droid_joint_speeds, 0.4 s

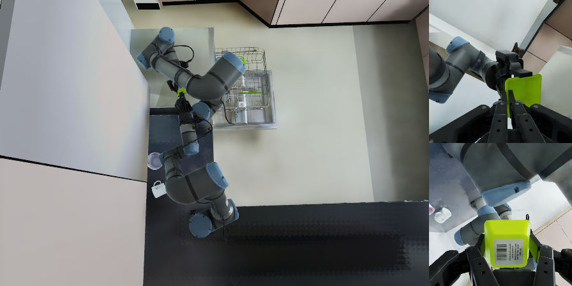R joints -132 -81 -117 -144 117 40, 77 -389 1142, -34 90 -28, -84 -16 52, 64. L joints -156 -115 -122 55 75 59, 87 -372 1167, 16 -99 -2, -49 -7 -87, 4. Camera -76 141 2418, 0 -20 -98, -100 2 0

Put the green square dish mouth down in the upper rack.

[0.00, 0.00, 0.00, 0.00, 0.00, 0.00, 0.73, 0.00, 0.00, 0.00, 0.00, 0.00, 0.00, 0.64]
